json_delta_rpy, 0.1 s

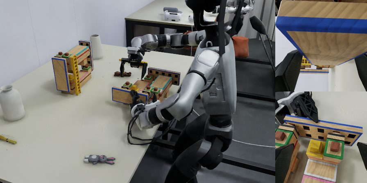R 308 44 129, -16 85 -51, 98 18 -1, 80. L 276 116 64, 61 -79 -1, -1 0 -100, 64. Camera -87 1000 638, 31 -81 -49, -93 -36 0

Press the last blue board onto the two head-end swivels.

{"right": {"position": {"x": -0.9, "y": -10.4, "z": 2.9}, "rotation": {"roll": 0.2, "pitch": 0.0, "yaw": -0.3}, "grip": 1.00}, "left": {"grip": 0.27}}
